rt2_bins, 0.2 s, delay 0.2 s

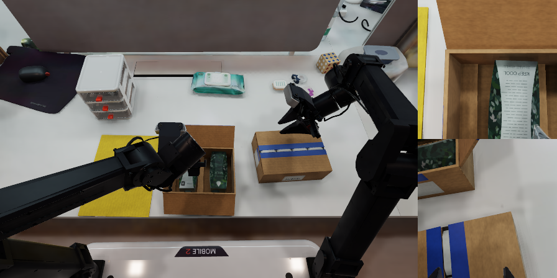R 367 -227 147, -10 72 -68, 97 -8 -23, 39. L 267 85 128, 54 1 -84, -1 -100 -1, 67. Camera 0 -4 704, 50 -1 -86, -1 -100 1

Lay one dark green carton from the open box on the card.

0 130 146 126 139 142 127 144 128 119 129 128 145 127 58
